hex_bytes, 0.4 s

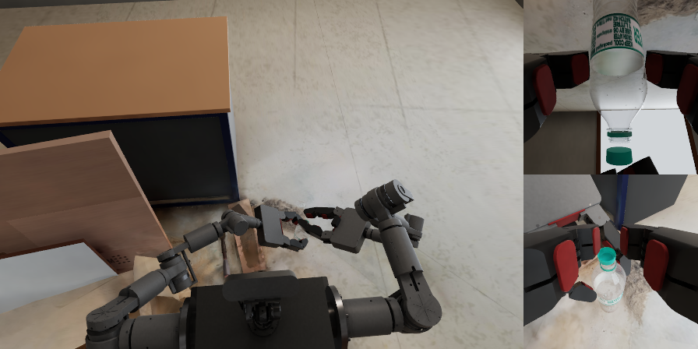R 183 1296 579, -74 50 44, 51 1 86, 47. L 189 1438 562, 73 67 12, -10 -6 99, 54. Camera 1619, -1 85 53, 100 1 0

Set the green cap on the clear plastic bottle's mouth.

800800800800800800001800800800800800800966
